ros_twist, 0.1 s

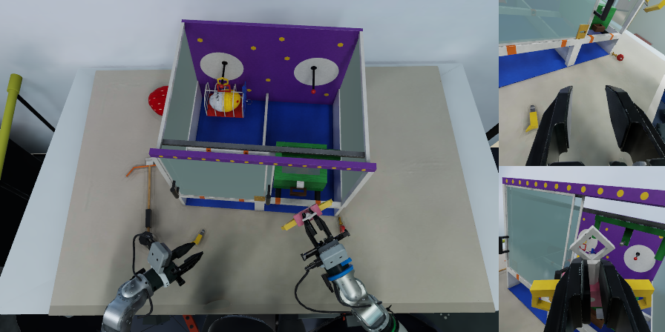R 275 -131 286, 88 45 16, 41 -88 22, 13. L 231 133 152, 59 -75 -29, -68 -66 33, 31. Camera 75 -10 1044, 39 1 -92, -2 -100 -1

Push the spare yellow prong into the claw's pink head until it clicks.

right_twist: {linear: {x: 0.025, y: -0.007, z: 0.039}, angular: {x: 0.18, y: 0.25, z: -0.59}}
right_gripper: {position: 0.000}
left_twist: {linear: {x: -0.004, y: 0.073, z: 0.024}, angular: {x: 0.40, y: -0.39, z: 0.44}}
left_gripper: {position: 0.032}
